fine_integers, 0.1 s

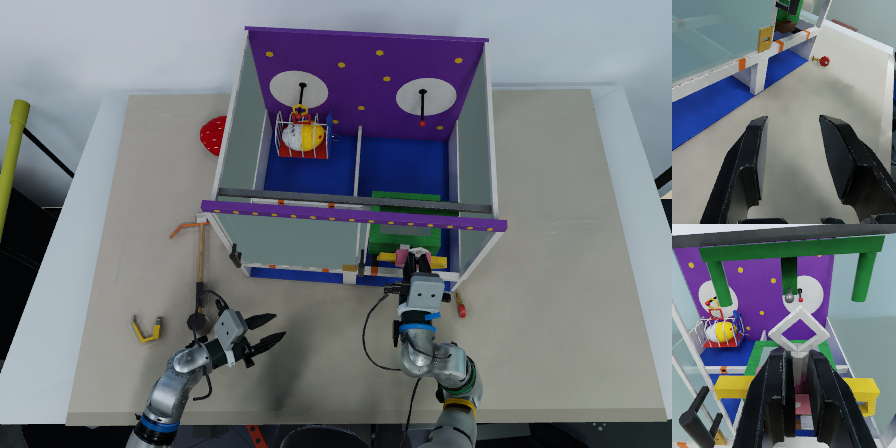R 346 -141 261, 99 -8 -7, -8 -100 -3, 13. L 253 112 141, 44 -84 -30, -83 -51 21, 36. Camera 75 -10 1044, 39 1 -92, -2 -100 -1
34596,-14129,26140,22724,-1219,21124,1268,25338,11202,14069,18867,-8733,12088,3647

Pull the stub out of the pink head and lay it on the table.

32072,-14728,24672,22490,866,22281,0,24857,9678,13231,18108,-7564,10738,3518
